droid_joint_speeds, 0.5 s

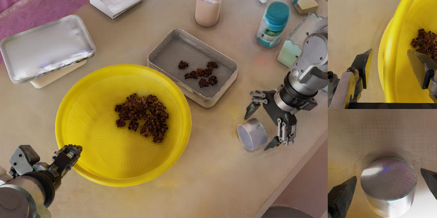R joints -13 19 -77 110 -142 25 6, 244 -218 28, 11 32 -94, -94 34 0, 87. L joints 12 -38 58 -89 -116 18 -12, 479 125 86, 35 -53 -77, 0 -82 57, 48. Camera 139 200 853, 33 -34 -88, -72 -70 0

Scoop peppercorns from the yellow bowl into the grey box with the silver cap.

[0.04, -0.09, 0.01, 0.09, -0.02, 0.03, 0.04, 0.00, -0.02, 0.09, -0.01, -0.08, -0.02, 0.02, 0.01, 0.43]
